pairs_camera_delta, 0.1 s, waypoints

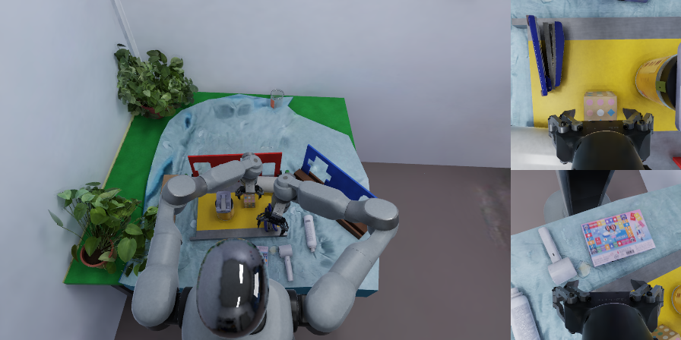R 60 277 1351, -21 72 67, -93 -35 9, 97. L -29 146 1509, -1 55 84, -100 4 -4, 90. Camera 1397, 1 -55 -84

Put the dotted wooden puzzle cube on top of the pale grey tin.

R: position x=-1 y=-42 z=+5 rotation rx=+7.5 ry=-7.9 rz=-14.6 grip=+1 | L: position x=+0 y=+7 z=+8 rotation rx=-0.4 ry=+0.3 rz=-0.4 grip=-69
